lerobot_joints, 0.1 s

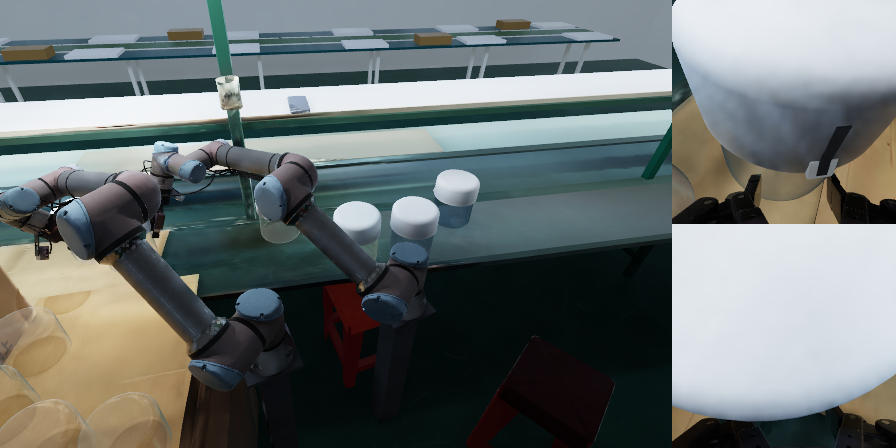R joints 126 -34 39 -100 -64 120, 550 475 130, -21 38 -90, 97 16 -16, 61. L joints 128 -47 59 -76 -118 -56, 510 644 142, -1 -61 -80, -98 -16 14, 60. Camera -662 319 969, 72 -33 -61, -41 -91 0
{"right_j1.pos": 125.7, "right_j2.pos": -33.6, "right_j3.pos": 39.4, "right_j4.pos": -99.5, "right_j5.pos": -64.0, "right_j6.pos": 120.5, "right_grip.pos": 69, "left_j1.pos": 128.4, "left_j2.pos": -47.3, "left_j3.pos": 59.3, "left_j4.pos": -75.6, "left_j5.pos": -118.3, "left_j6.pos": -56.0, "left_grip.pos": 68}

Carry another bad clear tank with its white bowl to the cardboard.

{"right_j1.pos": 126.2, "right_j2.pos": -30.5, "right_j3.pos": 35.2, "right_j4.pos": -98.3, "right_j5.pos": -64.0, "right_j6.pos": 120.1, "right_grip.pos": 68, "left_j1.pos": 128.9, "left_j2.pos": -45.8, "left_j3.pos": 58.5, "left_j4.pos": -75.9, "left_j5.pos": -118.8, "left_j6.pos": -56.3, "left_grip.pos": 69}
